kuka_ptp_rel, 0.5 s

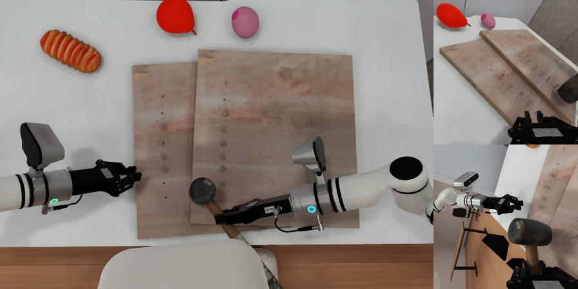R joints 20 88 36 64 -41 59 -53, 179 -49 103, -15 88 -45, 32 -39 -86, 24. L joints -13 -81 143 70 36 39 -99, 269 130 64, 22 -76 -61, -68 -57 47, 17. Camera 144 -11 881, 22 -3 -98, -2 -100 3

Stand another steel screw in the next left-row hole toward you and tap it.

R: GRIP(0.0)
L: PTP_REL {A1 -3.97, A2 17.36, A3 16.70, A4 19.50, A5 -24.30, A6 -22.69, A7 -41.38}
L: GRIP(17.5)
